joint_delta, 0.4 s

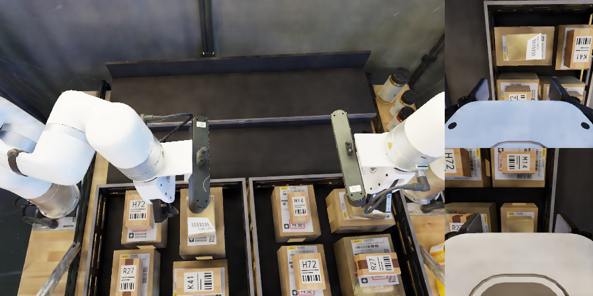R joints 154 48 -149 39 23 75 -6, -85 -237 293, 0 15 -99, 100 1 0, 87. L joints -17 -26 2 48 3 63 -15, -87 161 291, 0 -14 -99, -100 0 0, 88. Camera -321 50 988, 43 0 -90, -4 -100 -2

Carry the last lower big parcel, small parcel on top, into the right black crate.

done
